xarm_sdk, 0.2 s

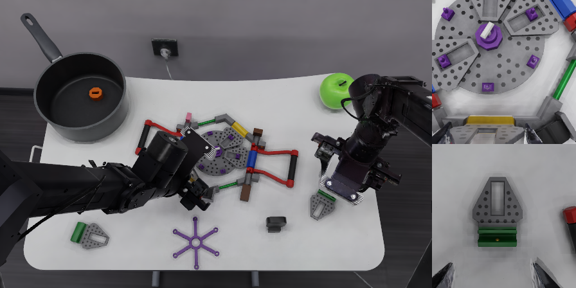R 304 -271 63, -22 14 -96, 53 85 1, 59. L 323 28 35, 41 -38 -83, -69 -73 0, 51. Camera 19 -13 841, 42 -2 -91, 0 -100 2
right.set_servo_cartesian([304.3, -271.0, 63.0, 179.7, -15.3, 148.1])
right.set_gripper_position(568)
left.set_servo_cartesian([322.7, 27.9, 34.6, -180.0, -33.9, -43.4])
left.set_gripper_position(498)

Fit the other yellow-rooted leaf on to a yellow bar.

right.set_servo_cartesian([304.4, -271.0, 63.0, 179.7, -15.3, 148.1])
right.set_gripper_position(573)
left.set_servo_cartesian([321.1, 29.3, 31.9, -180.0, -33.4, -43.5])
left.set_gripper_position(106)
